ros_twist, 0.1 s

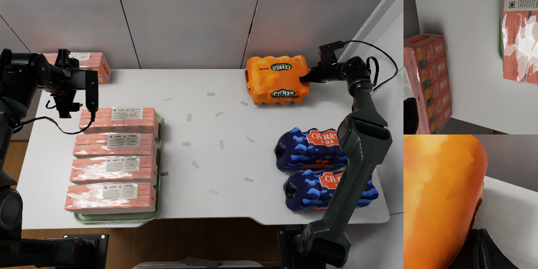R 594 -428 66, 54 22 -81, 34 -94 -3, 0. L 401 310 260, 42 1 -91, -91 0 -42, 82. Camera 2 -2 862, 40 -3 -92, -1 -100 2

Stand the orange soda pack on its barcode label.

right_twist: {linear: {x: -0.012, y: 0.094, z: 0.001}, angular: {x: 0.01, y: 0.00, z: 0.15}}
right_gripper: {position: 0.000}
left_twist: {linear: {x: 0.000, y: 0.000, z: 0.000}, angular: {x: 0.00, y: 0.00, z: 0.00}}
left_gripper: {position: 0.083}
